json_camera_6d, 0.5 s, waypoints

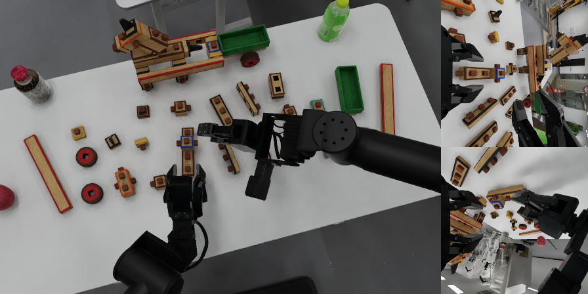R -26 -31 935, -84 -9 54, -51 -24 -83, 50. L -82 57 1000, -2 -69 72, 100 -2 1, 49. Camera 1045, 0 -28 -96
{"right": {"position": [-0.026, -0.031, 0.935], "rotation": [-0.202, 0.967, -0.157, -0.509, -0.240, -0.827], "gripper": 0.050}, "left": {"position": [-0.082, 0.057, 1.000], "rotation": [-0.005, -0.721, -0.692, 1.000, -0.019, 0.013], "gripper": 0.049}}

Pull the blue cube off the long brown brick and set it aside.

{"right": {"position": [-0.044, -0.021, 0.950], "rotation": [0.231, 0.945, 0.233, -0.506, 0.321, -0.800], "gripper": 0.050}, "left": {"position": [-0.082, 0.062, 1.000], "rotation": [-0.003, -0.722, -0.692, 1.000, -0.017, 0.013], "gripper": 0.050}}
